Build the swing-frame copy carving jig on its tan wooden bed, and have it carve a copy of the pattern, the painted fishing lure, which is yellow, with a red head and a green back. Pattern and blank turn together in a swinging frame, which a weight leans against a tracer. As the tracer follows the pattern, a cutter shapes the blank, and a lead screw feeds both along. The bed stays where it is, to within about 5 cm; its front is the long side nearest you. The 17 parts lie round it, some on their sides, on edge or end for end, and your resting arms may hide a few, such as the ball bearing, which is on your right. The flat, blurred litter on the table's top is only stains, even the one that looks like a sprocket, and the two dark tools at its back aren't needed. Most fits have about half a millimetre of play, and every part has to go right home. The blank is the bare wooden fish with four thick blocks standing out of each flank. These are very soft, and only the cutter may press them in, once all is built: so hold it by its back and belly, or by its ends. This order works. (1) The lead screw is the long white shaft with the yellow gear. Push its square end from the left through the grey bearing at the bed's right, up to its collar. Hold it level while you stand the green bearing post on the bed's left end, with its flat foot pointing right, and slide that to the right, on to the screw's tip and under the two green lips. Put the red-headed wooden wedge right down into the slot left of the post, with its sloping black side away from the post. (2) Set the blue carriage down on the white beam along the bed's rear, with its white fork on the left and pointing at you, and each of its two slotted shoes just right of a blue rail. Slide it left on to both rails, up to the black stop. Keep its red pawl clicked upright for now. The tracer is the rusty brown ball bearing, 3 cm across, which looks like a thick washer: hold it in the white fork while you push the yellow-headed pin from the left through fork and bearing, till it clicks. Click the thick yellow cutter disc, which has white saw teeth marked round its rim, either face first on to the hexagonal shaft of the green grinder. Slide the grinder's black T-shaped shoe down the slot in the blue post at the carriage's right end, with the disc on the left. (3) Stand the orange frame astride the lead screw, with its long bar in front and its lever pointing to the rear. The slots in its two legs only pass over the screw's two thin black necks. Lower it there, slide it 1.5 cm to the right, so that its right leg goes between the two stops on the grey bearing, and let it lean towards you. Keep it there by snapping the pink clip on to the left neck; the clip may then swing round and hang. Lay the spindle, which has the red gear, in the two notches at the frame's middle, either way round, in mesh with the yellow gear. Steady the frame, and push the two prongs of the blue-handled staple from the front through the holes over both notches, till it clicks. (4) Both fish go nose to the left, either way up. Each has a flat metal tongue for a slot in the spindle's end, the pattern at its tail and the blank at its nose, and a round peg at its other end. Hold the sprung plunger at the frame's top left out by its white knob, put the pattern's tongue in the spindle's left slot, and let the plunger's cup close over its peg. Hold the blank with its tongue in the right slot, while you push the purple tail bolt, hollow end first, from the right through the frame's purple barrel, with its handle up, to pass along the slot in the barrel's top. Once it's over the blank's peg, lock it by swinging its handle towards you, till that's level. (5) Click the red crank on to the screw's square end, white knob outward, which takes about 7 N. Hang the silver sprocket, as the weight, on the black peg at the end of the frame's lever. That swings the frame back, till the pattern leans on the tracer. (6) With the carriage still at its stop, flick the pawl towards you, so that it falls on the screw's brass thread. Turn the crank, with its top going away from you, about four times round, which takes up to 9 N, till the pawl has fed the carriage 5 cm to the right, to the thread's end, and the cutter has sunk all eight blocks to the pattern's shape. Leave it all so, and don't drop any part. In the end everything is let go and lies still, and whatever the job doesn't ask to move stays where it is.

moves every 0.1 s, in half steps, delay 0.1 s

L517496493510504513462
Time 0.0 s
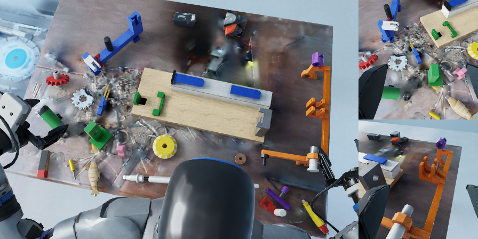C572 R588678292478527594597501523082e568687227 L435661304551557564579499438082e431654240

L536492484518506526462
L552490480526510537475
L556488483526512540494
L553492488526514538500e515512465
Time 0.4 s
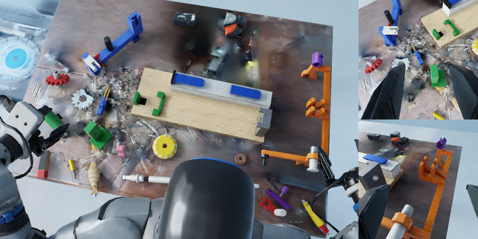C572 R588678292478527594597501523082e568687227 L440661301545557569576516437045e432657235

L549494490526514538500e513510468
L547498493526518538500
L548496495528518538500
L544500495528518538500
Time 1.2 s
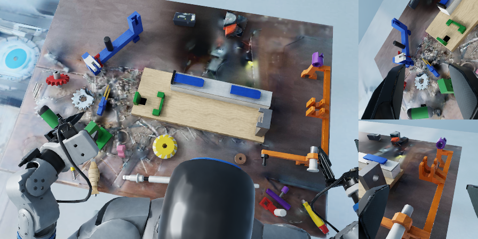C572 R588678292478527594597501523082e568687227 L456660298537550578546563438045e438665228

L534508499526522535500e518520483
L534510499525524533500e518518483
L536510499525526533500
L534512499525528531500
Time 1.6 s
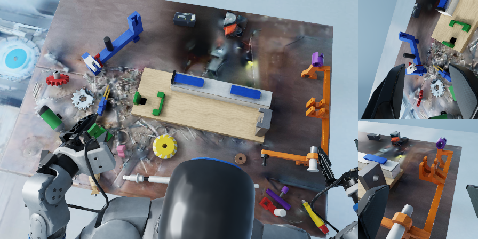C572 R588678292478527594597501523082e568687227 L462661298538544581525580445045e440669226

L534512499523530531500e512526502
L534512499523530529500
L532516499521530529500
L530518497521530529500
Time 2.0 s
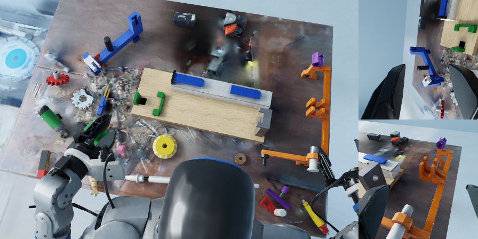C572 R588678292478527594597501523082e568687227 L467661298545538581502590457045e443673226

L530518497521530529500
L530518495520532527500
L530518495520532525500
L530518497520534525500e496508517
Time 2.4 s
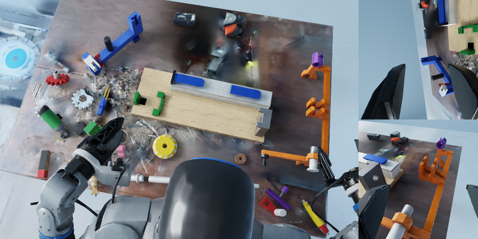C572 R588678292478527594597501523082e568687227 L472663297552535578480594472045e444678229

L528518498518534526500e493504517
L520514497511524517500
L520512497510522513500
L518512497510520513500
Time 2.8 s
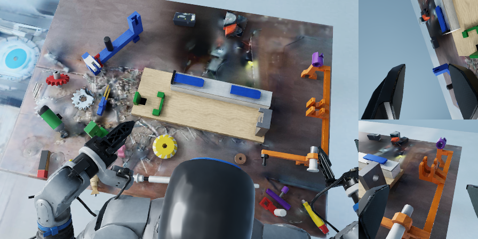C572 R588678292478527594597501523082e568687227 L475665297560534572464592487045e443679232

L520510497512522514500
L514508496507516509500
L514508496505516509500
L514508498505516509500
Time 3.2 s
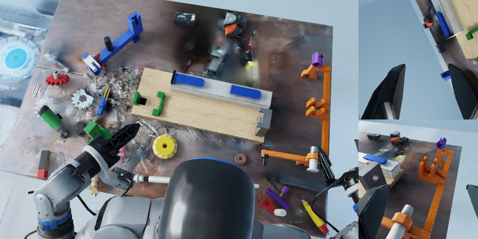C572 R588678292478527594597501523082e568687227 L477666297565533569457590497045e442680235

L516510498508518511500
L516510498508520511500
L514508496505514507500
L510506497501508504500
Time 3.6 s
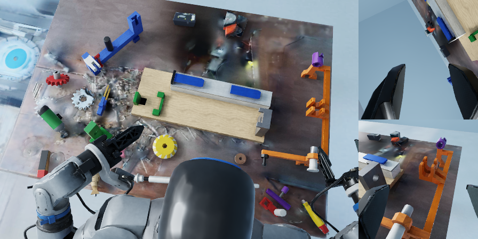C572 R588678292478527594597501523082e568687227 L479667297568534564451587505045e442680237

L506504497
L506504499
L506504499
L506502499
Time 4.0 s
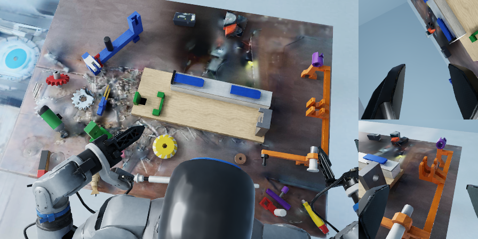C572 R588678292478527594597501523082e568687227 L479667297569534564451587506045e441680238

L504502497
L504502497
L506502497
L506502497
L504502499
L504502499
L504502499
L504502497
L506502497
L504500497
hold
hold
hold
L504500499
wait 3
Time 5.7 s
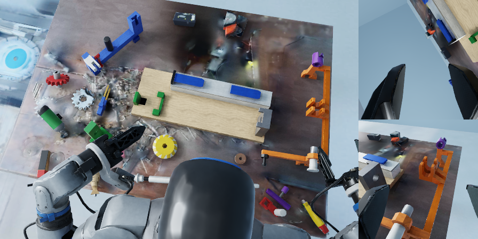C572 R588678292478527594597501523082e568687227 L480668297569535563451587506045e441680238

L510504498507514507500
L518508497515526516500
L521514495518534524500
L519520495516536524500
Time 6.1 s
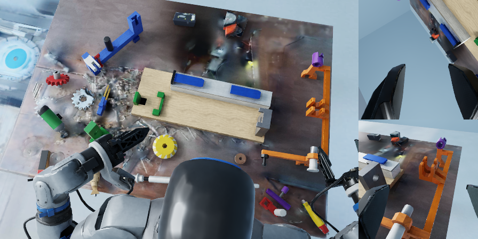C572 R588678292478527594597501523082e568687227 L482668296573535558447584516045e440680241

L519520495516536524500
L519520495516536524500
L519520493516536524500
L519520493514536524500
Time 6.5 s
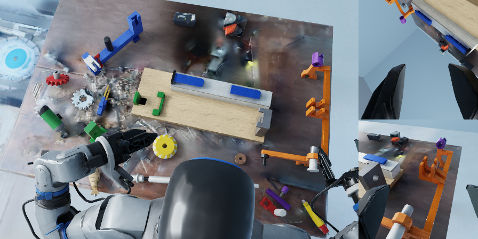C572 R588678292478527594597501523082e568687227 L485670295580540545442573537045e438679249

L519522493514536524500
L517522493514536524500
L517522493512538524500
L515522492512538524500
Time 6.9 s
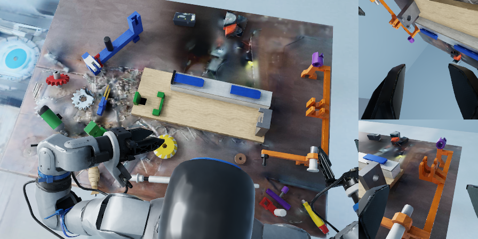C572 R588678292478527594597501523082e568687227 L489673294582548531444561556045e437677257

L515524492510538525500
L515526492510536525500
L515526492510536527500
L513526492510536529500
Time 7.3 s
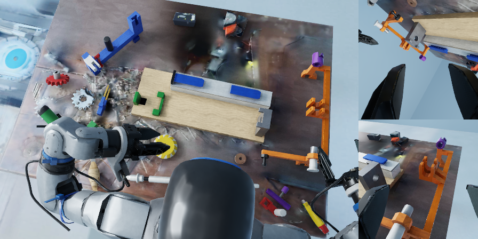C572 R588678292478527594597501523082e568687227 L492676293581557515451549572045e437673265

L511526494512534528500
L513526494512534526500
L513528490510536527500
L511528490510536529500
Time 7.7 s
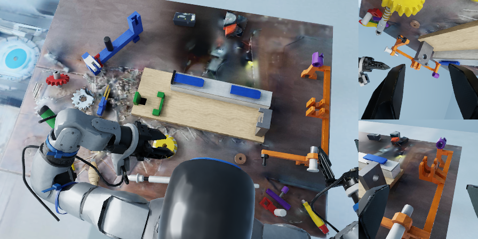C572 R588678292478527594597501523082e568687227 L495679291573568502463537585045e436665271

L508530489509534531500
L508532487509534531500
L507534483507534531500
L507536481507534531500
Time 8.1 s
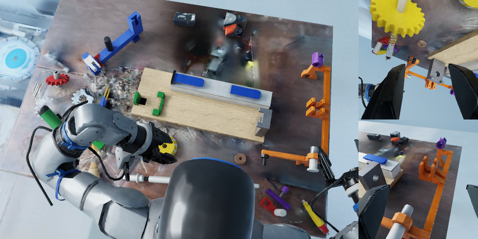C572 R588678292478527594597501523082e568687227 L497683288560579492478526594045e439659279

L507538477505532532500
L506538475507532531500e528464538
L505540465505534530500e530462536
L502542463502530528500
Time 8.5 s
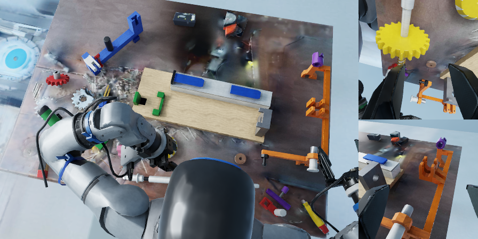C572 R588678292478527594597501523082e568687227 L498689285542590486494518598045e444654286

L502534471499522520500
L500526476500516516500
L499518482502512512500
L502514484503512510500
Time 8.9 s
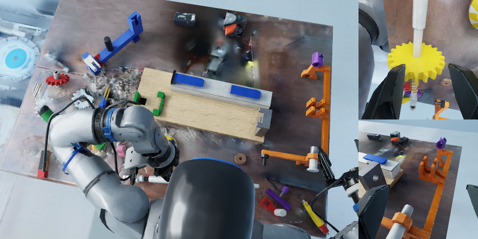C572 R588678292478527594597501523082e568687227 L498694280529594482504518598045e448650290

L502512488503510508500e514482510
L503510491503508506500e513480508
L503510493503506504500
L501510496503506504500
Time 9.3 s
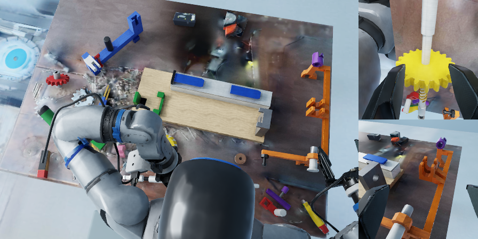C572 R588678292478527594597501523082e568687227 L498696277523595480509518598045e451648292

L503506495505508503500
L504506497507508503500
L504504497504506501500
L504500501
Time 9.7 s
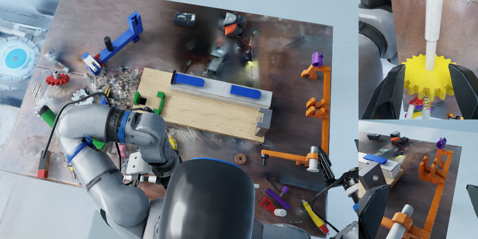C572 R588678292478527594597501523082e568687227 L498698275520596480511518598045e452648293

L505498505
L505498505
L505498505
L505498505
L505496505
L505496505
L505496505
L505498505
L505498505
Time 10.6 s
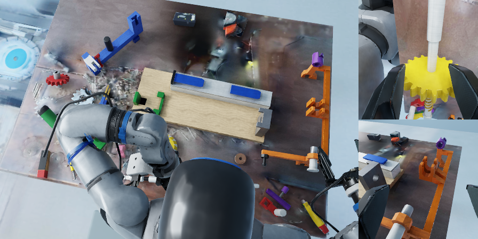C572 R588678292478527594597501523082e568687227 L498698275519596480512518598045e453648294

L503498506
L503498506
L503498506
L503498506
L503498506
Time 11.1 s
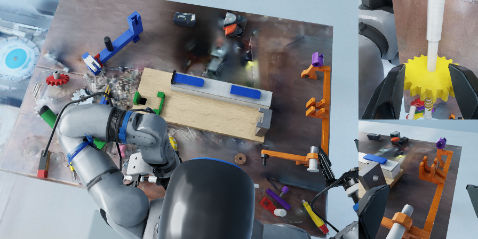C572 R588678292478527594597501523082e568687227 L498698275519596480512518598045e453648294

L503498506
L503498506
L503498506
L503498506
L503498506
L503498506
L503498506
L503498504
L503498504
L503498504
L507514503504500499500
L510526502506498501500
L512532500506496501500
L508528499
L504522499
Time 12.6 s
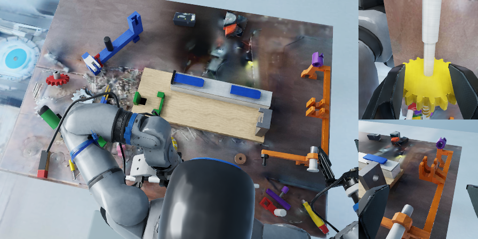C572 R588678292478527594597501523082e568687227 L499702275519597483511515598045e455650295

L504518499
L504514501
L504514499
L504514501
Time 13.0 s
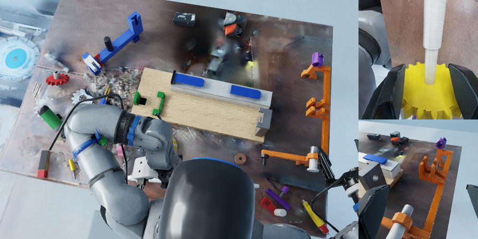C572 R588678292478527594597501523082e568687227 L500705275519597483511515598045e456652295

L504514499
L504514499
L502510502
L500506502502500500460
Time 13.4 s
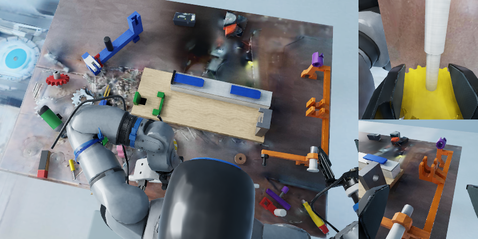C572 R588678292478527594597501523082e568687227 L500707274519597483511515598045e456654296

L500502502502500500460
L500502500500500500469
L500502500500498500489
L500502500500498500489
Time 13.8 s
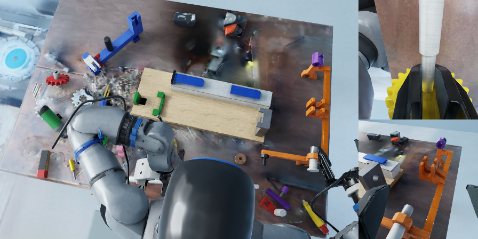C572 R588678292478527594597501523082e568687227 L500707275519597484511514598012e456654296

L500502500500500500489
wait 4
L500472500
L500444500
L498420502498490500490
L496414501494484499490
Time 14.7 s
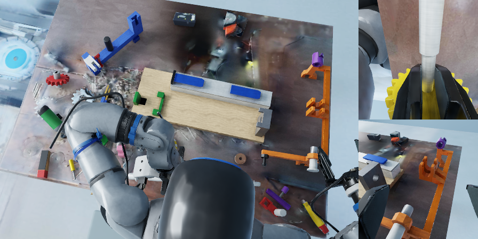C572 R588678292478527594597501523082e568687227 L500701276519597486510512599012e456649295

L496422511492470499490
L499432518490462498490
L502446526490454498490
L501458530490454500490
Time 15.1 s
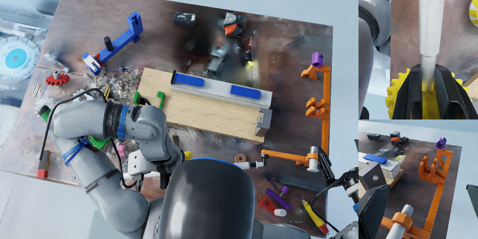C572 R588678292478527594597501523082e568687227 L499689279522597488493514599012e452638292

L503466534490452500490
L505472536492452499490
L508476539491452497490
L508480539491452497490
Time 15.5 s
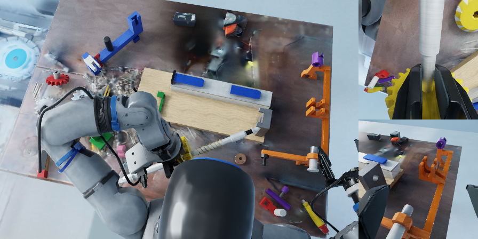C572 R588678292478527594597501523082e568687227 L499683284524597491467517593012e450633288

L508484541491450497490
L511486543493450497490
L511490543493450497490
L511490543493450497490e501506504
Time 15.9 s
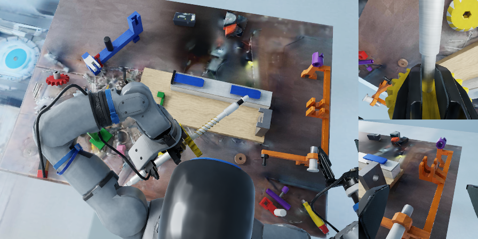C572 R588678292478527594597501523082e568687227 L500681291526596494443520580012e450632287

L511492543495452497490e501508504
L513492543495452497490
L515490542497452496490
L512496541495450497490
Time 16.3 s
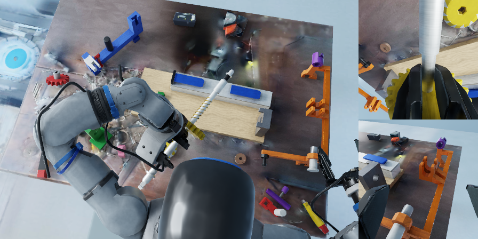C572 R588678292478527594597501523082e568687227 L501681297527596498423523560012e450633288

L514498538495452497490
L514498538497452496490
L514500536497452496490
L513500534497452496490
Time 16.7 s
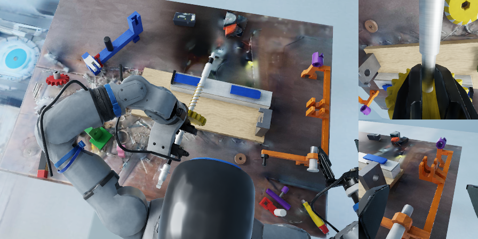C572 R588678292478527594597501523082e568687227 L503682303527596503410524536012e450633288

L513504530498454498490
L512504528498454498490e506512511
L510506529498452498490e506516511
L514502528497452496490
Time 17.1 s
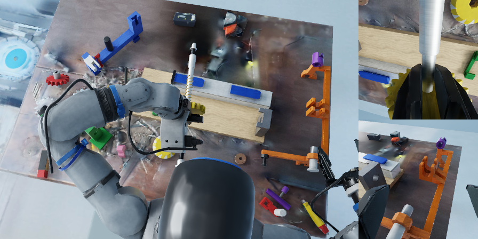C572 R588678292478527594597501523082e568687227 L504684307524597507403523508012e451633289

L516498528501454496490
L514504524499454496490
L511508521499454496490
L511512521497452496490
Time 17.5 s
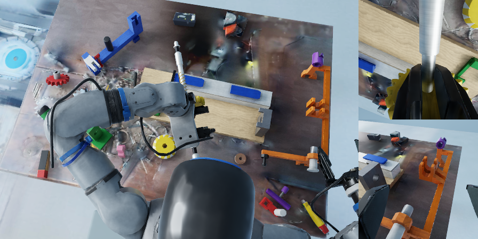C572 R588678292478527594597501523082e568687227 L506686311522597511405523482012e453635291

L511512519497452496490
L511512519497452496490
L509512519500452498490
L509512519500452498490
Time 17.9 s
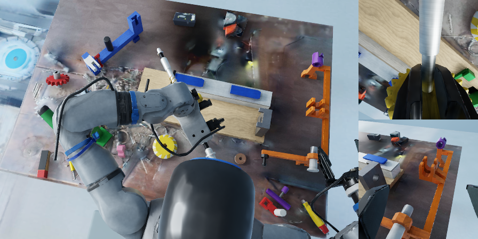C572 R588678292478527594597501523082e568687227 L507690313518597514413522455012e457636294

L509512519500452498490e525520518
L509512517499452496490e525524518
L513508520501454496490
L514502522503452495490
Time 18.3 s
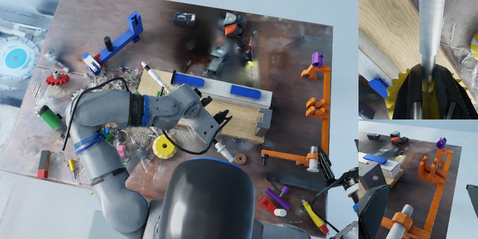C572 R588678292478527594597501523082e568687227 L508695313512598513428518432012e461640297

L514506522503452495490
L512506523503452495490
L509500521503468495490
L509496521503470495490
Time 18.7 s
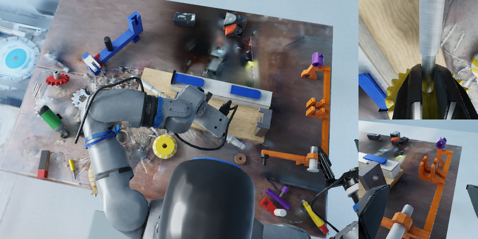C572 R588678292478527594597501523082e568687227 L509698315507599515448516416012e467643299

L509496521503472495490
L511498521503470495490
L509494519505480495490
L511492519505482495490
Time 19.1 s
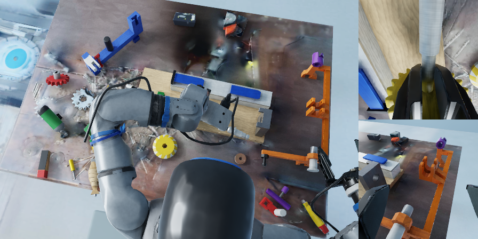C572 R588678292478527594597501523082e568687227 L510700316504599514462515409012e470645300

L511492519505480495490
L513494518503476495490
L509494521503476495490
L509492517503484495490
